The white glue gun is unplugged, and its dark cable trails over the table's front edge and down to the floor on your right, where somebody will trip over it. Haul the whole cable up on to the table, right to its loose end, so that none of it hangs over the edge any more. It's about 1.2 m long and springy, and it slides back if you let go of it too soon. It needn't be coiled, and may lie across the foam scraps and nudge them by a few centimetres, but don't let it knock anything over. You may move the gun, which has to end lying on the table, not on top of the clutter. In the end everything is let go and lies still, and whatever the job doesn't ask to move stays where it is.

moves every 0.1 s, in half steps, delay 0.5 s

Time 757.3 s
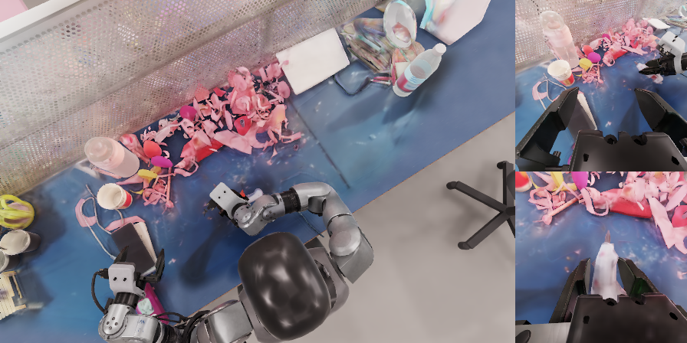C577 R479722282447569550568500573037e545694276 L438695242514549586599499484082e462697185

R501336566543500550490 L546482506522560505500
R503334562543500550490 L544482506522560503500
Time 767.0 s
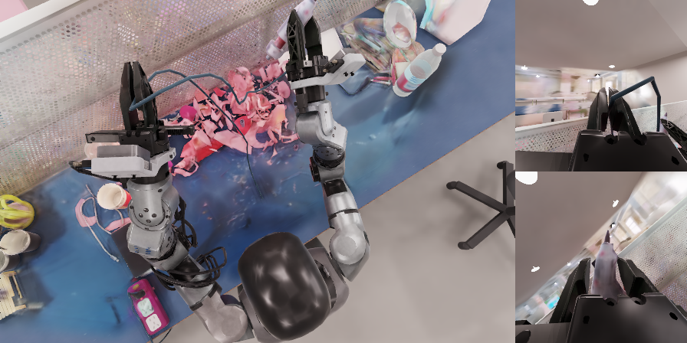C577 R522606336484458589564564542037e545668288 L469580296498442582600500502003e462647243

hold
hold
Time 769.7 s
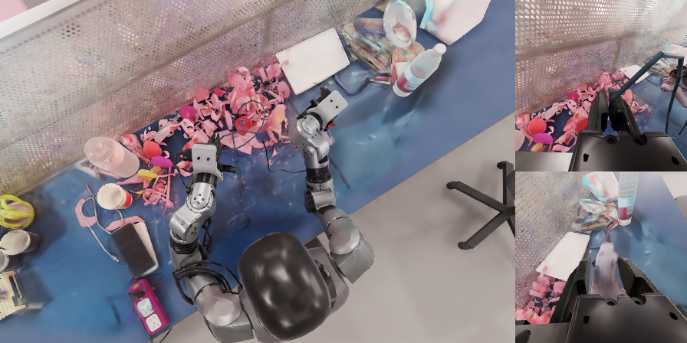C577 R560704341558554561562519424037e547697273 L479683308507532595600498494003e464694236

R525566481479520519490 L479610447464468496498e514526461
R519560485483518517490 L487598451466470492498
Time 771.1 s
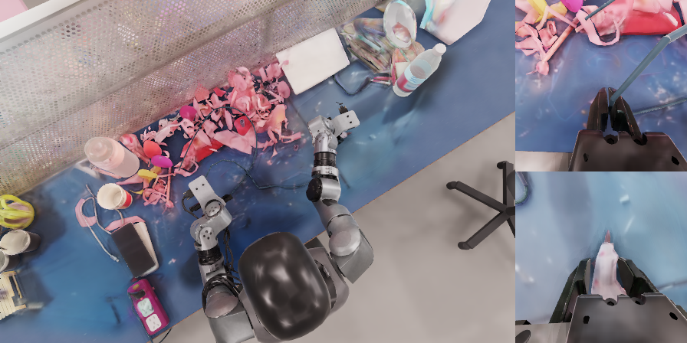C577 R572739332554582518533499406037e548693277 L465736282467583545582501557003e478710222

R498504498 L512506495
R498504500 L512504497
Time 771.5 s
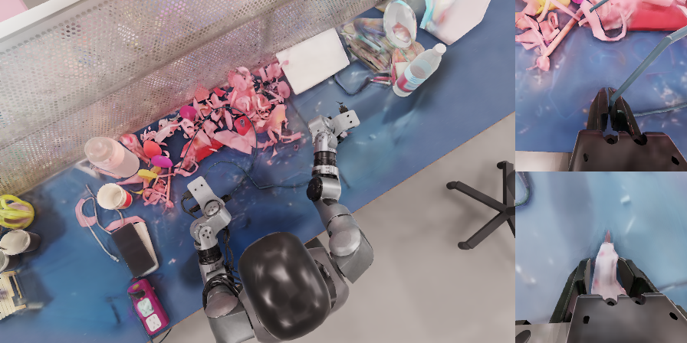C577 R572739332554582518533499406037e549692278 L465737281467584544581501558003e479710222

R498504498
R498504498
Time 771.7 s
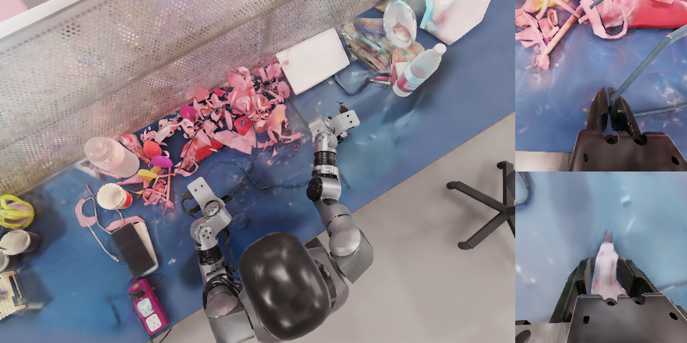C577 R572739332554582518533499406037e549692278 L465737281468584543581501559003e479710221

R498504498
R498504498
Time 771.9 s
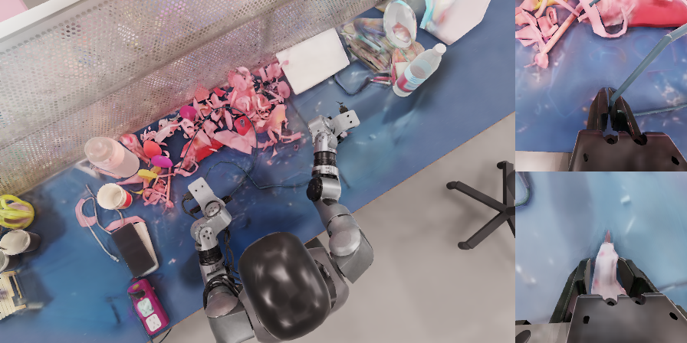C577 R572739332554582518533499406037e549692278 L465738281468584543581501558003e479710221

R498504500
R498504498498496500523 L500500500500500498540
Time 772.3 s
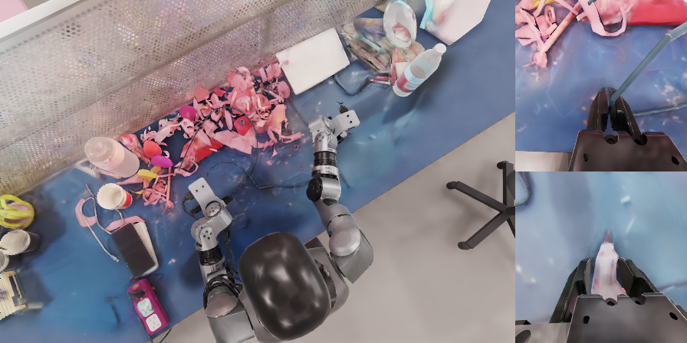C577 R572739332554582518533499406037e549693278 L466738281468584543581501558003e479710221

R502496502 L498500500500498500515
R502496504
R502496502
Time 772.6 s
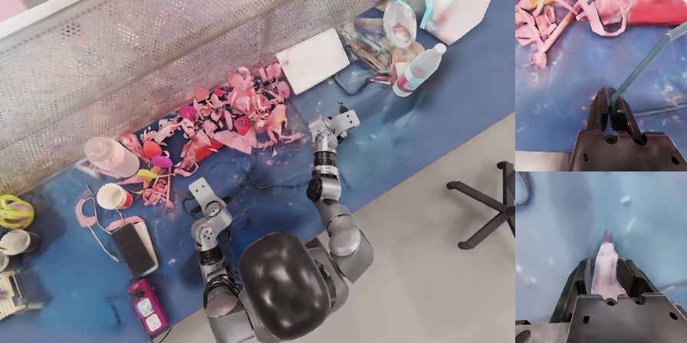C577 R572739332554582519533499406038e549693277 L466738281468584543582501558012e479710221

hold
R500496502
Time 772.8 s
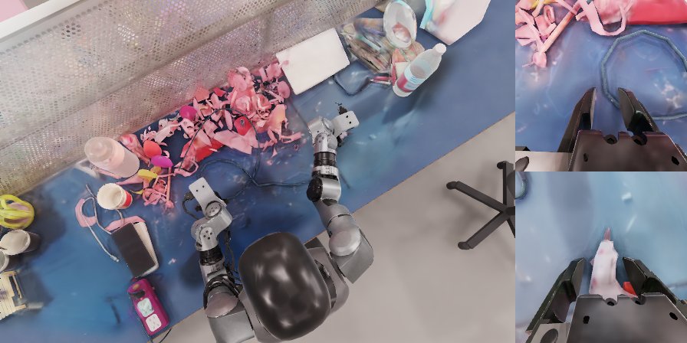C577 R572740331553583518535498406058e549693277 L466738281469584543582501558042e479710221

R500482500 L500482500
R500466500 L500466500
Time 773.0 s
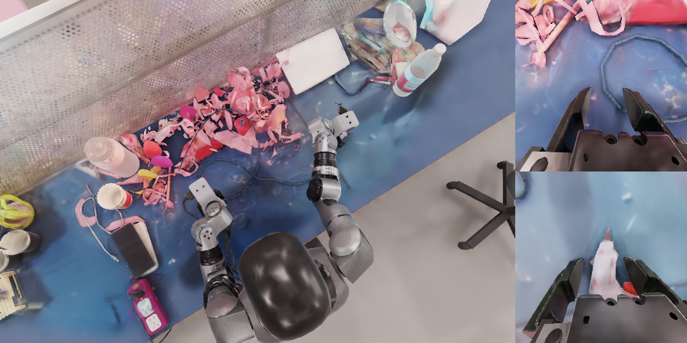C577 R572740332553583518535498406058e549693277 L466738281469584544582501558046e479710221

R504446502504496496507 L500442498506512500511
R504436500504490494507 L496428492512524501511
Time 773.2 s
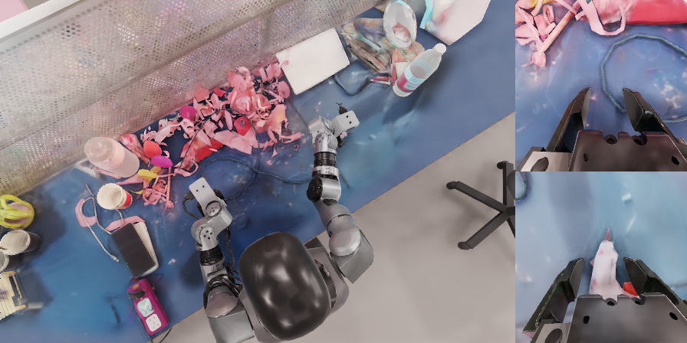C577 R572739332553582519535499406058e549693277 L466738281469584543582501558046e479710221

R514430501511480483511 L495422480522548501517
R518430501515470477508 L494420468530568502512e390462427
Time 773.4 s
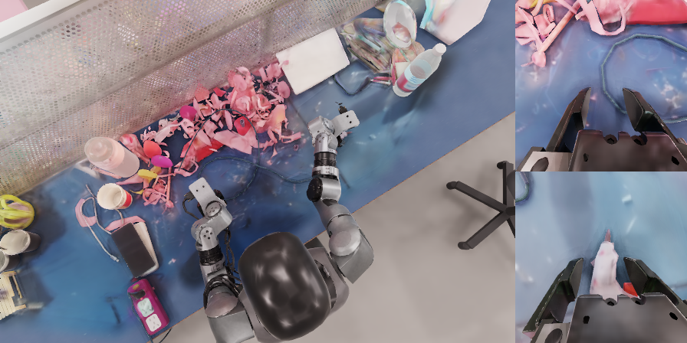C577 R572739332554582519536499407058e549693277 L466738280468585543581502558046e479710222

R522432503519462471511 L508422464538588498518e410462416
R522428507520458469507e514528469 L502422458540592500512
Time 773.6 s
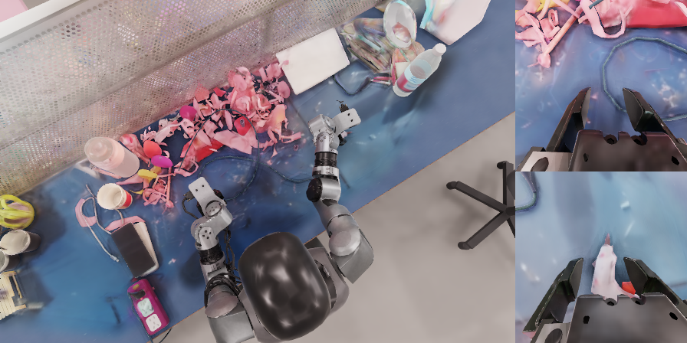C577 R572734332554582520536499407061e548693277 L466733280468584543582501558050e479710223

R520434507521458471506e518524469 L500426458540588502510
R522438503521460471500 L474432453537576510505
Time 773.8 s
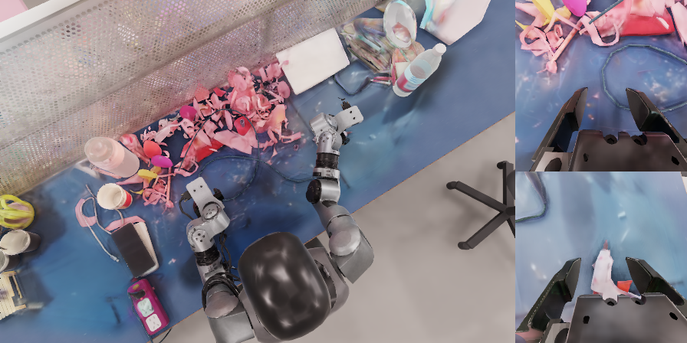C577 R574729332556579524540500408068e549695275 L462727278470581550587501550060e473708220

R522454499515472477500 L474436467533562510500
R512464501511478483500 L487438487533552510500
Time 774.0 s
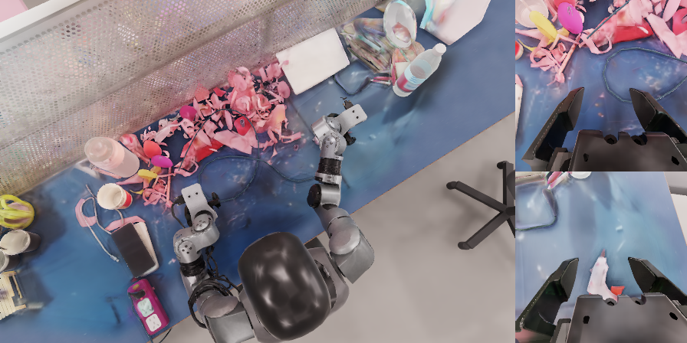C577 R577723332560572533549500413075e550698273 L462721275485576563597498526071e465705213

R504482504506488494500 L494456502522526505500
R502494502504496498500 L486478503512508505500
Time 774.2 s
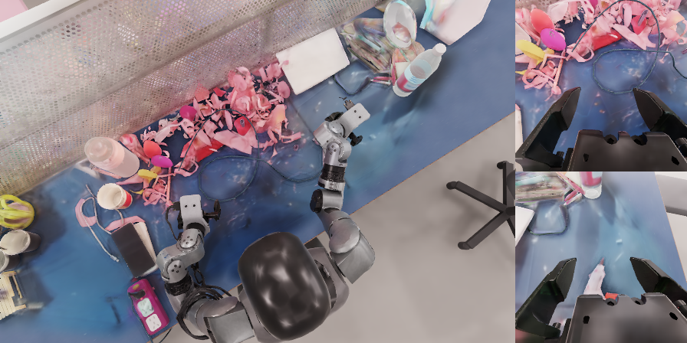C577 R579717333560563548562501422080e553701269 L465715270511567573599491493080e458699201

L486488503504500504500
R504500498 L484492501
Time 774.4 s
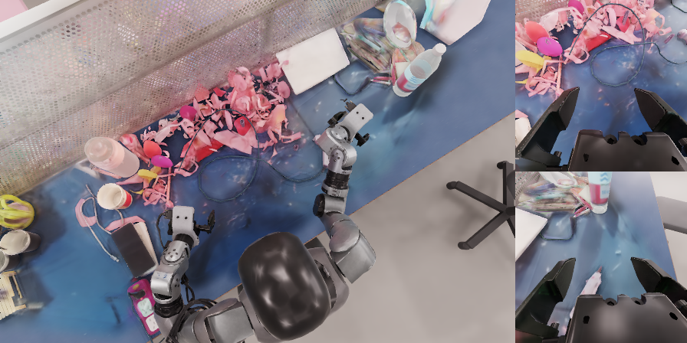C577 R581713332561557555567499426080e555702268 L463713266521564574597494478081e456694194

R506502496 L486496499
R506504496 L486496499
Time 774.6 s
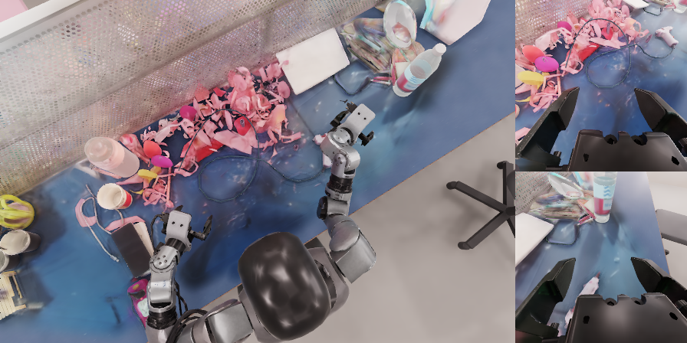C577 R581711333560554559571498429080e556702267 L464709266530558576594496466081e455691190

R504504498 L490496501
L492498500
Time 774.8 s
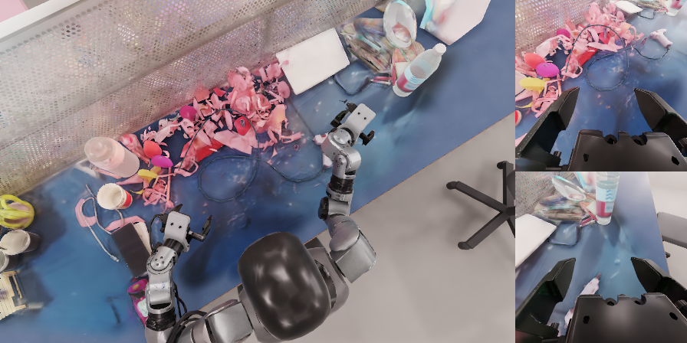C577 R581711333560554560571499430080e557702267 L464708267531556577594497465081e455690190

hold
hold
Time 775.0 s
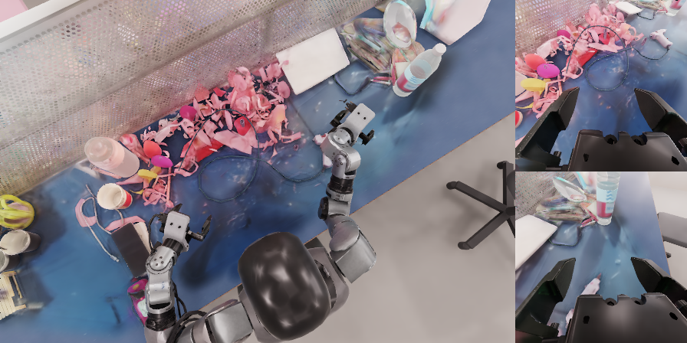C577 R581711333560553560571499430080e557702267 L463708267530557577594497465081e455690190

hold
hold
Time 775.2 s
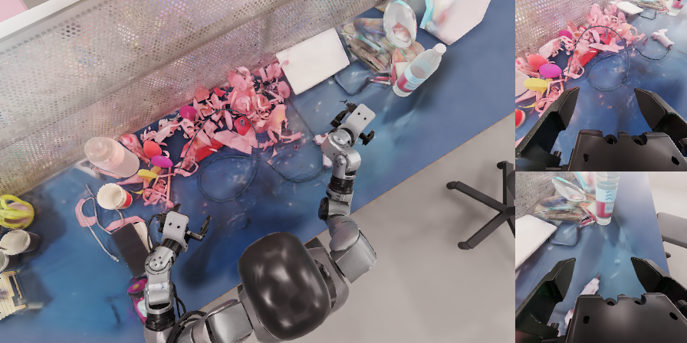C577 R581711333560553560571499430081e557702267 L462707267529556577594498466081e454690190

hold
hold
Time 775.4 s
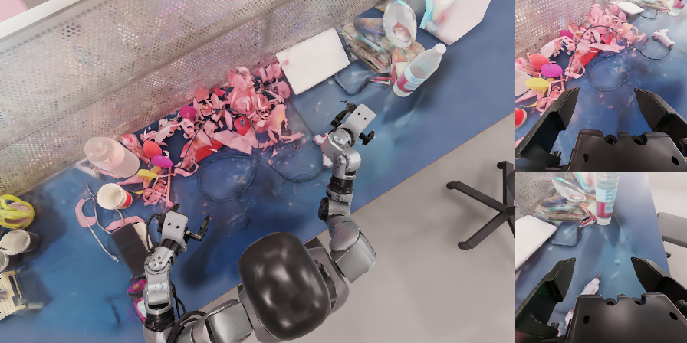C577 R581711333560553560571499429081e557702266 L462707267529557577594498466081e454690190

hold
hold
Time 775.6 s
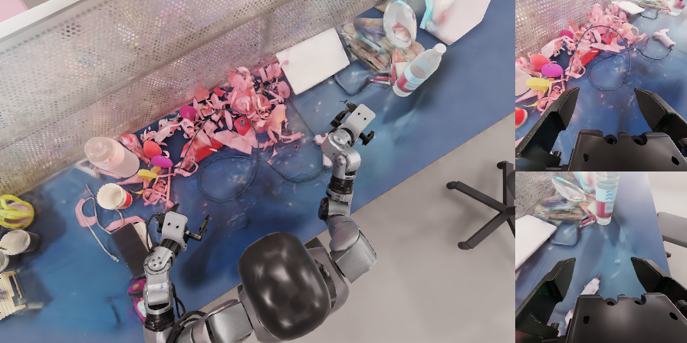C577 R581711333560553559571499429081e557702266 L462707267529557577594498466081e454690190

hold
hold
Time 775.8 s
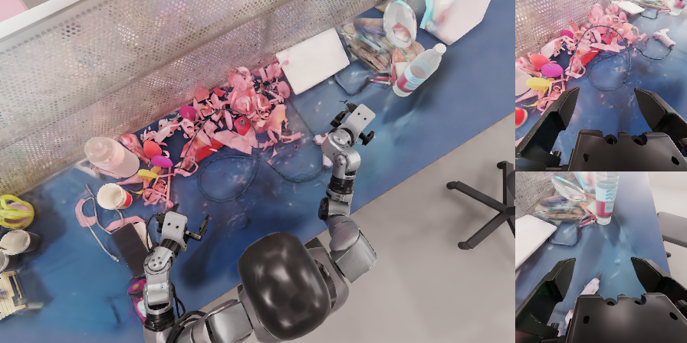C577 R581711333560554559571499429081e557702266 L462707267529557577594498466081e454690190

hold
hold
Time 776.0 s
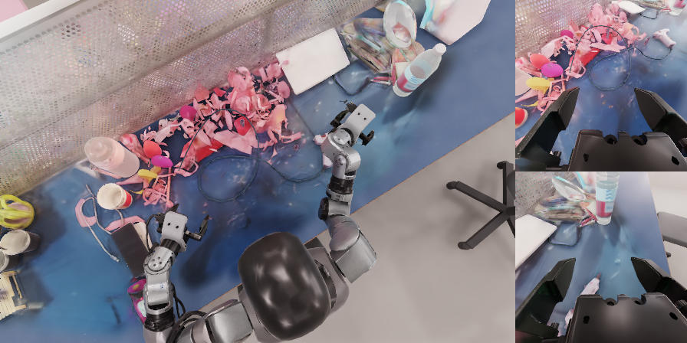C577 R581711333560554559571499429081e557702266 L462707267529557577594498466081e454690190

hold
hold
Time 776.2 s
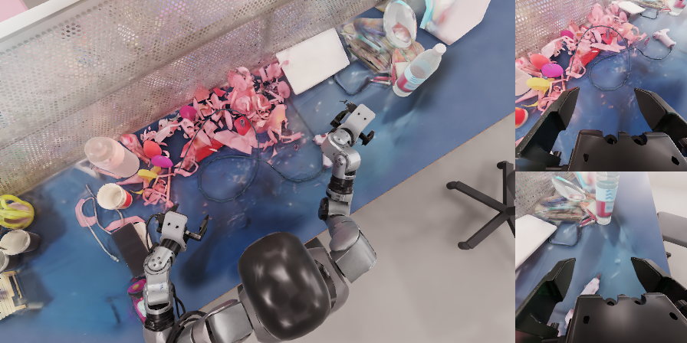C577 R581711333560554559571499429081e557702266 L462707267529557577594498466081e454690190

done
